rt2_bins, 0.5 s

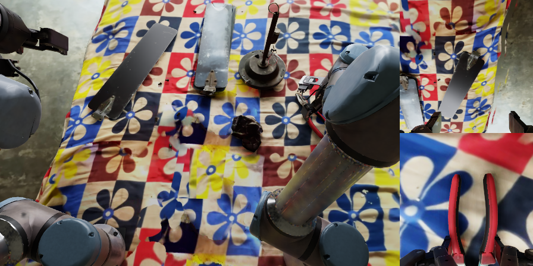R 472 -396 16, 0 0 -100, -42 91 0, 57. L 371 359 426, 50 -2 -87, 3 100 -1, 88. Camera -49 33 873, 45 -2 -89, 1 -100 2

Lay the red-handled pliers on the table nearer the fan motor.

0 128 128 128 128 128 128 0 128 128 128 128 128 128 0
